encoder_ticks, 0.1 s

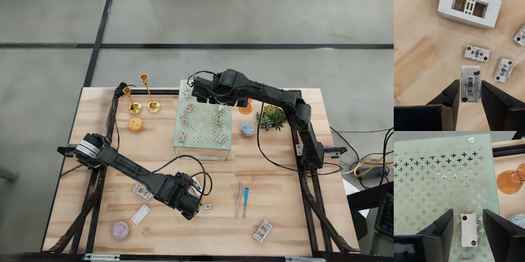R joints -18 123 125 -86 28 78, 209 -78 205, 48 -5 -88, -13 -99 -2, 28. L joints -26 118 94 -62 -6 -75, -165 86 84, 7 -12 -99, -65 -76 5, 20. Camera -310 10 1022, 42 1 -91, 1 -100 -1
1847,3451,3472,1068,2368,2935,28,1750,3393,3115,1342,1979,1193,20

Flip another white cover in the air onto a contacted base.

1862,3398,3401,1121,2347,2969,48,1753,3355,3077,1383,1939,1184,0
